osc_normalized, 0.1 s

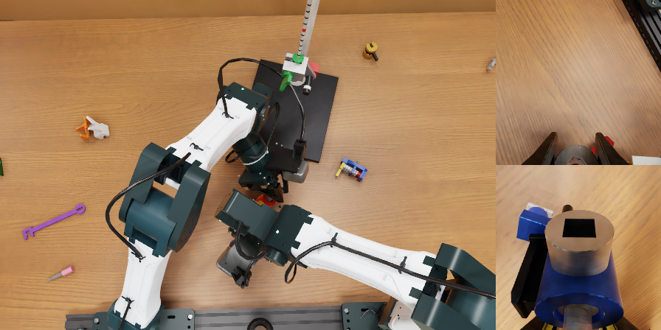R 181 34 74, 20 23 -95, 57 77 30, 28. L 253 -33 89, -54 -48 -69, -83 43 35, 26. Camera 34 43 928, 32 -1 -95, -3 -100 0

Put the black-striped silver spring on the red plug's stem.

[0.000, 0.000, 0.000, 0.000, 0.000, 0.000, 1.00, 0.001, 0.004, -0.009, -0.006, -0.006, 0.015, 1.00]
